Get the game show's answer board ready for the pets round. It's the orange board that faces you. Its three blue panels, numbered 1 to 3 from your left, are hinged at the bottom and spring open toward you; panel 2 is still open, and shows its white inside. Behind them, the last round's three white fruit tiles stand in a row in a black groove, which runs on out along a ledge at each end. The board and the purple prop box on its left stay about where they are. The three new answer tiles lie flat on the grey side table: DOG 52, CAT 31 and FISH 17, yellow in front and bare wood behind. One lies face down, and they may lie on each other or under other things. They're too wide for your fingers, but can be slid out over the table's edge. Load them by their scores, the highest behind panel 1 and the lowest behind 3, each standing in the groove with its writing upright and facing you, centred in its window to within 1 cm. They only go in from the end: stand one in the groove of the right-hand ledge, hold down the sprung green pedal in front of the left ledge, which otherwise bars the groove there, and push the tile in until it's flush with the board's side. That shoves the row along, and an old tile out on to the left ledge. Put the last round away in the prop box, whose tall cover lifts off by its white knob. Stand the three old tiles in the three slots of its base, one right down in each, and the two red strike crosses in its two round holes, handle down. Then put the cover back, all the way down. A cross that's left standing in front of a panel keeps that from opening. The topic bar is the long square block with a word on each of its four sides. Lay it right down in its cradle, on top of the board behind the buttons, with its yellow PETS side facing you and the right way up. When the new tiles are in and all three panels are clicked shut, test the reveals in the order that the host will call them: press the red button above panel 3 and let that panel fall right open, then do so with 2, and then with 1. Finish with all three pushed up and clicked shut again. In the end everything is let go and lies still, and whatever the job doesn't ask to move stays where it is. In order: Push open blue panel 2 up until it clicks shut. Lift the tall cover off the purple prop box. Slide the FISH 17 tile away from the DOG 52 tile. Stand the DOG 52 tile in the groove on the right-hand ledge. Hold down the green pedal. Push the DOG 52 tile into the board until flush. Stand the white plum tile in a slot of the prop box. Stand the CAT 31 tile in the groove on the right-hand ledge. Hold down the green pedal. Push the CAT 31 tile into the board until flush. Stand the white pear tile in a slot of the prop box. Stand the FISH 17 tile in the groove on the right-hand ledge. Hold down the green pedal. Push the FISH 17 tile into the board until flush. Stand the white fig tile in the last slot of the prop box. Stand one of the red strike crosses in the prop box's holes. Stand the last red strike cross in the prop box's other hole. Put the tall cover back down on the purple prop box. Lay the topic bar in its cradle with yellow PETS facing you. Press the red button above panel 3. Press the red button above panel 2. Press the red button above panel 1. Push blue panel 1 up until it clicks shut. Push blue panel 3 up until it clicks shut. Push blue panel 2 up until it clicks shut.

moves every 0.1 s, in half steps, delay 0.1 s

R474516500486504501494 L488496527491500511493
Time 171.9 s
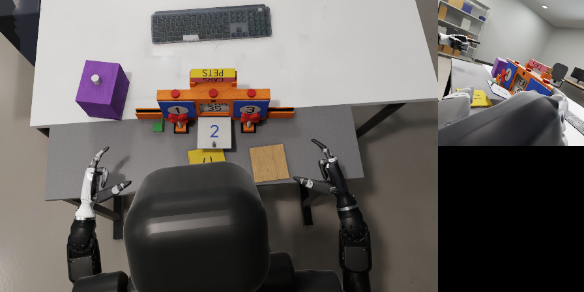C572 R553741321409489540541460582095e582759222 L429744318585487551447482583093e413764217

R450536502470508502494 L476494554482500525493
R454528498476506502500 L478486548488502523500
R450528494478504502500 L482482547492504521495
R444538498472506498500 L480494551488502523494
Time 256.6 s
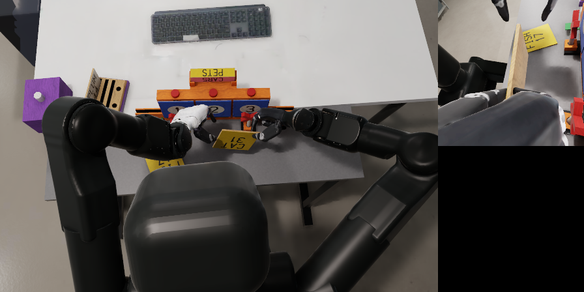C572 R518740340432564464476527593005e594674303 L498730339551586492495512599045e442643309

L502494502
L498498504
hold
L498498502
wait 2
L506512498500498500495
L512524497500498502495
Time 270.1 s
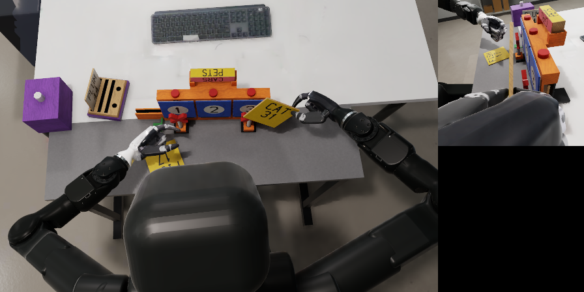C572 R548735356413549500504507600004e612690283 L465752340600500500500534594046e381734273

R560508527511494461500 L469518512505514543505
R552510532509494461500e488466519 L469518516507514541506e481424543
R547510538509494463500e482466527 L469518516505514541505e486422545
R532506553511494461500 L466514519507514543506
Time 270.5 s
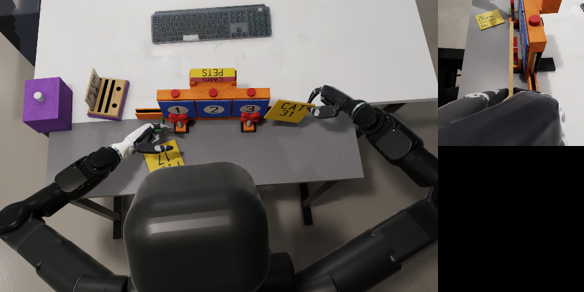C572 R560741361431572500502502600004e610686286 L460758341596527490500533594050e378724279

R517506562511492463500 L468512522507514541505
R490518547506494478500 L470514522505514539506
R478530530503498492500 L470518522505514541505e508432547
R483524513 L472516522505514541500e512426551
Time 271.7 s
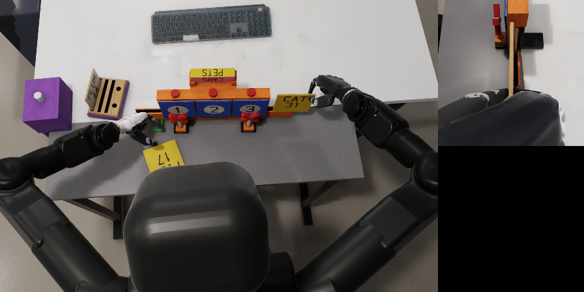C572 R559746370443582501498497600004e604683295 L448768348559577476502529596054e384699298

R502498502 L491506509503506516500e522464526
R498494504 L489506511503506516500e526460528
L495498514503504510500
L501492512
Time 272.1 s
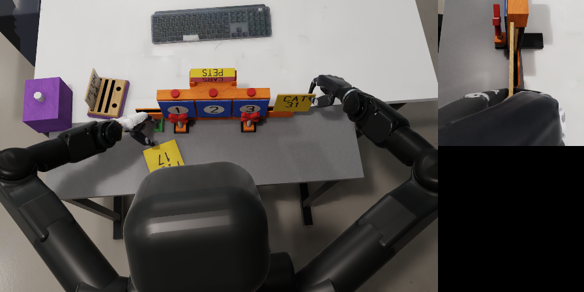C572 R560745370444583501498497600004e603681295 L446770350549583474503528596054e387694302

Re494488506 L502494506
Re496488504 L500496502
L500496504
hold
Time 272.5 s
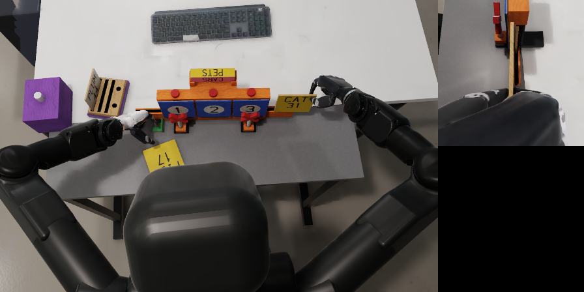C572 R560746370444583501498497600004e603680296 L446770350549583474503528596054e388693303

hold
hold
hold
hold
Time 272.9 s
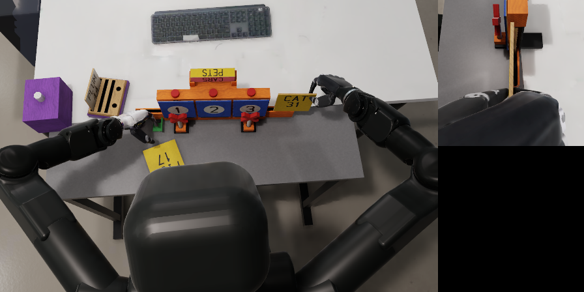C572 R560745370444583502498497600004e603679296 L446770350549583474503528596054e388693303

hold
hold
hold
R496504504502498500500
R493510508
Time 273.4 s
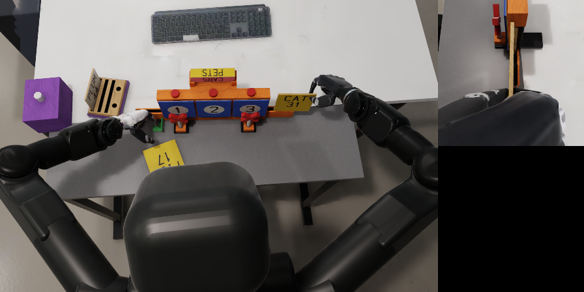C572 R560745370444583502498496600004e603679296 L446769350549583475503528596054e388693303

R489514509
R487518507500496500500
R490518505
R492518503e487498515
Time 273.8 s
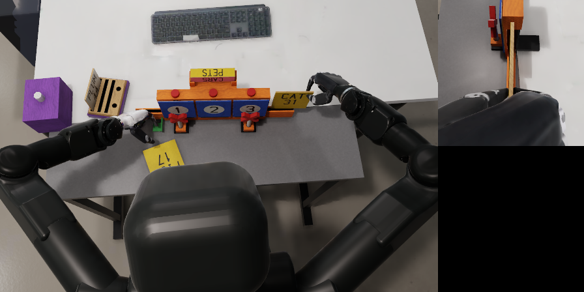C572 R558746372443582502497495600004e601680298 L446769350549583475503528596054e388693303

R494518502e485494515
R492514503
R494510502
R496510500
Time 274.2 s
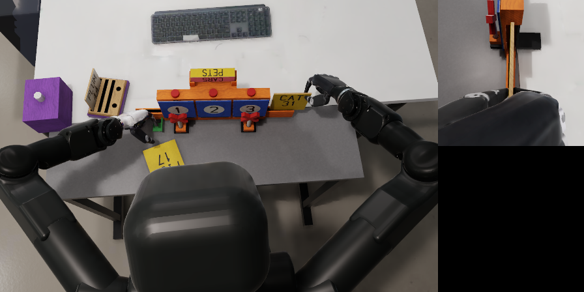C572 R557749373443582502496495600004e599681300 L446769350549583475503528596054e388693303

R500508498
R500506500
R500506498
R500506498
R500506500
R500506500
R500504500
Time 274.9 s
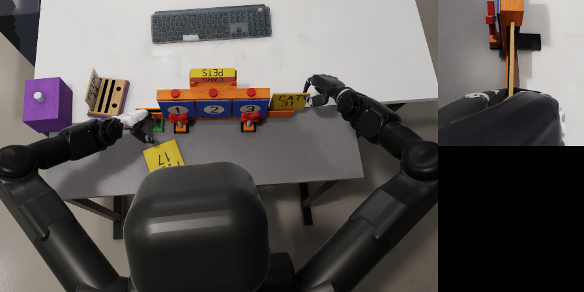C572 R557750373443582502496495600004e599681300 L446769350549583475503528596054e388693303

R502502500
hold
hold
R500514500 L500514498
R502524500 L500526500
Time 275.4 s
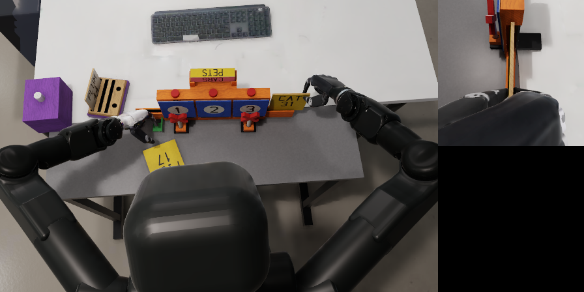C572 R557751373443582502496495600004e599682300 L446769351549583475503527596054e389693303

R500522500 L502526500
R500512498500500498525 L500526496e519494516
R500504498500500498525 L500522498e521486518
R498500498500500500515 L498520500
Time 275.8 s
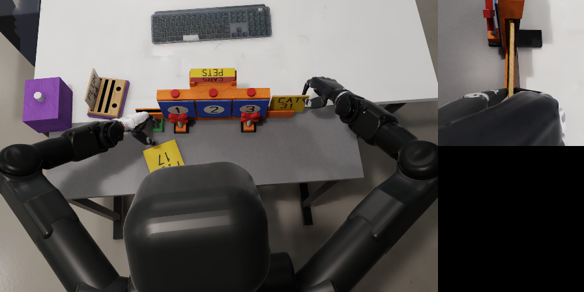C572 R557754373443582502497495600012e598683301 L446774350550583474503528596054e390694304

R498500498500500500505 L504506504
Re494488506 L504508502
Re494488506 L500514500e519490516
R496498500 L502518500e523488518
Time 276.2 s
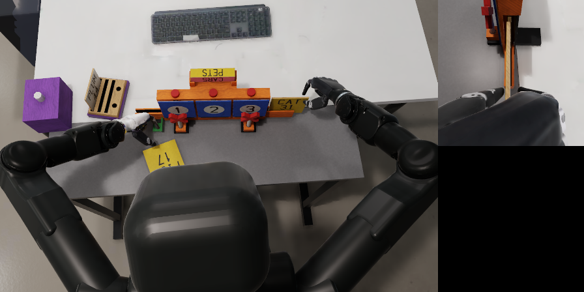C572 R558755373444583503498495600018e598683301 L446776350550583475503528596054e392693306

R494494502 L500514498
R496498500 L502504502
hold
hold
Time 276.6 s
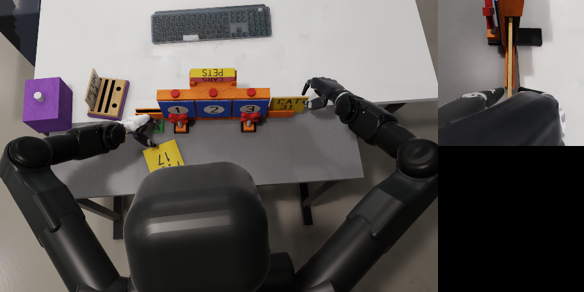C572 R557754373444583503497495600018e598682301 L446778350549583474503528596054e394692307

hold
hold
R524476500
R546452498500502502500
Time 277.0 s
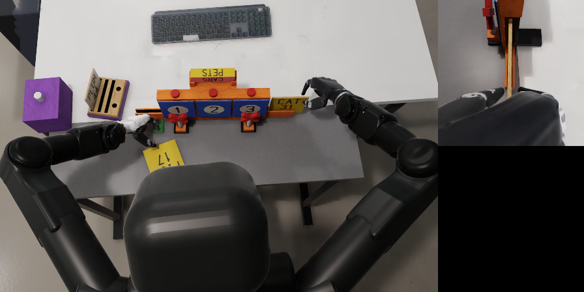C572 R557754373444583502496495600018e598682301 L446778350549583474503528596054e394692308

R552486502500514502487
R556532506502524502487
R540562497498522502494
R521580490494518504491
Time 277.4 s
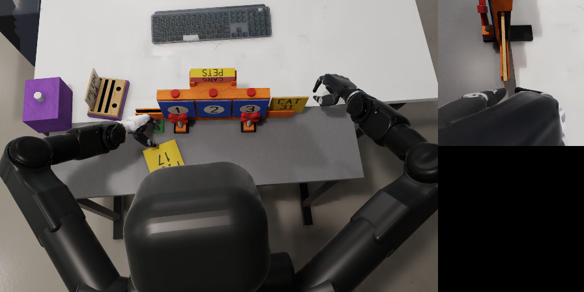C572 R565752374442581508505493600011e600681299 L446778350549583475503528596054e394692308

R508584495496520504491
R502590494496520502500
R501564490496512502500
R483542493496506500500
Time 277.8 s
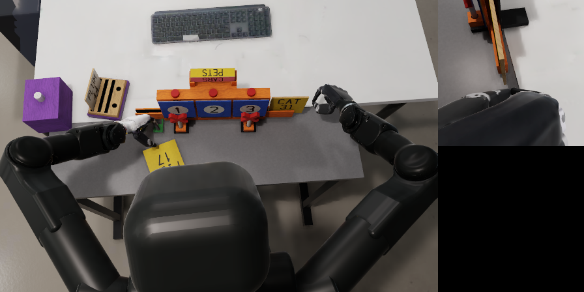C572 R566765374441580514517495598000e599689301 L446778350549583475503528596054e394692308

R464526499498506500500
R442516501
R422512494
R418504496
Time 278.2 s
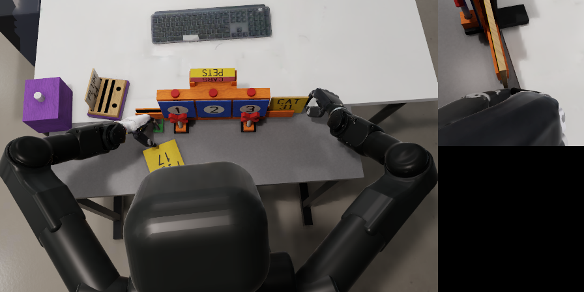C572 R558770374442580517522496597000e595693304 L446778350549583475503528596054e394692308

R414498499e457492535
R416498499e453488536
R428498500
R442498499
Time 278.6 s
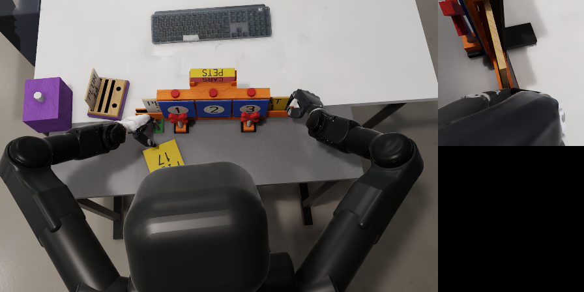C572 R546770374442579517522496597000e589692309 L446778350549583475503528596054e394692308

R468500497
R474500498e470482520
R476502498e466478521
R470496502
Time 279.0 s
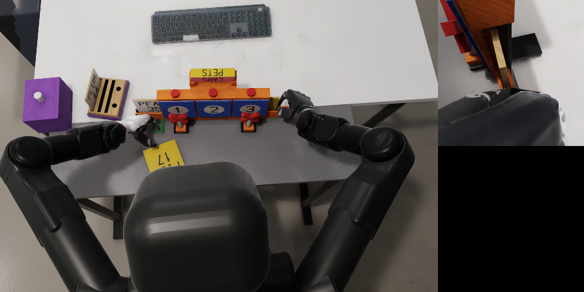C572 R540771374442580516523497597000e584691312 L446778350549583475503528596054e394692308

R470496500
R480498498
R486500499e475484514
R486500499e471480516
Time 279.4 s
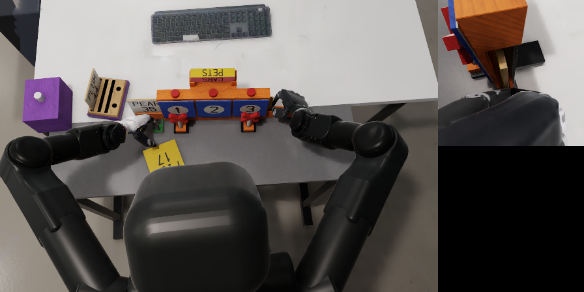C572 R536770374441579516523497597000e580689315 L446778350549583475503528596054e394692308

R480498500
R478498500
R486500499
R492500497e490494505
